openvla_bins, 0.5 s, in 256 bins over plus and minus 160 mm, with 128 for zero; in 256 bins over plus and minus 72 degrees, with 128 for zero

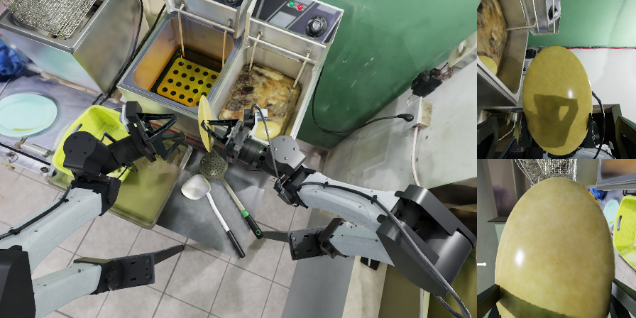R -69 -63 558, -90 -43 8, -5 28 96, 81. L -148 -71 557, 87 -45 20, 6 -30 -95, 97. Camera 926, 6 -29 -96

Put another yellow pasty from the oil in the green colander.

128 128 128 128 128 128 183 128 128 130 127 128 128 254
